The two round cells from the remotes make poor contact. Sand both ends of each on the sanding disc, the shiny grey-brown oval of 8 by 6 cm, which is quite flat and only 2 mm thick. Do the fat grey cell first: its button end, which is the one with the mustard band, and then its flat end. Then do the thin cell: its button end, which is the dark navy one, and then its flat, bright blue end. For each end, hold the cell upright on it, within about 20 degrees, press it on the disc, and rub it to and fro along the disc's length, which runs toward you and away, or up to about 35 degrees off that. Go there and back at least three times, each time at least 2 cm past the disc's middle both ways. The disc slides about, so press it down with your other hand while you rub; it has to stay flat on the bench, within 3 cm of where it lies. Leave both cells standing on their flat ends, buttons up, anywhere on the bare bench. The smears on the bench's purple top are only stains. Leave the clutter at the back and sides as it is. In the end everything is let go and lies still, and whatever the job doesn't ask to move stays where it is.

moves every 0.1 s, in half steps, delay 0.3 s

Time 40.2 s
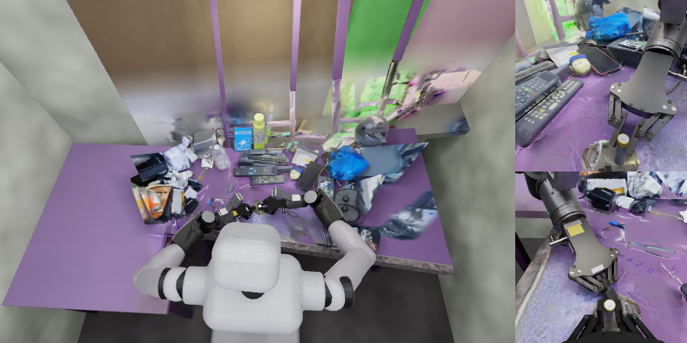C561 R499827385411546505505499600013e589768314 L494834389575548545551500414000e400777296

R503512492 L500504497
R502512504 L500504497
R499512517 L500502497
R499510524 L500504497
R499506527 L500504497
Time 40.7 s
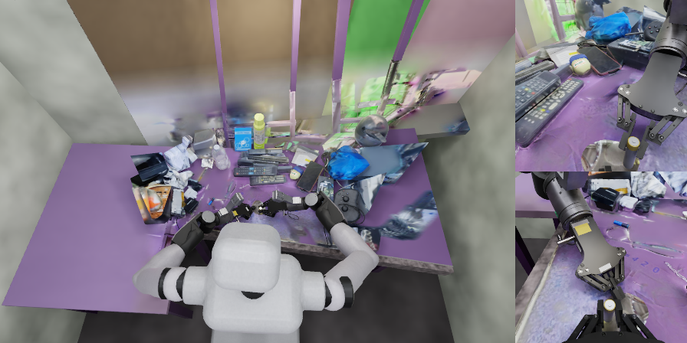C561 R499827383411546504505499600013e590768313 L494834389575548545551500414000e400777296

R500516540e470498533 L500504497
R495508539 L500502497
R499510534e473496529 L500502497
R494508538 L500504497
R497506528 L500504497
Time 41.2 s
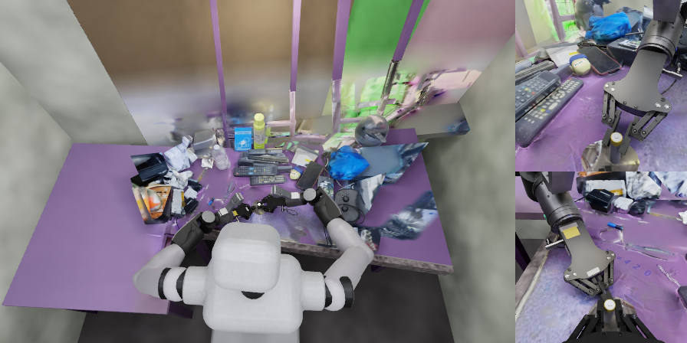C561 R498826388411546503504500600013e586768317 L494834389575548545551500414000e400777296

R499506522 L500502497
R498504519 L500502497
R501508506 L500502497
R503514492 L500504497
R507514478 L500502497
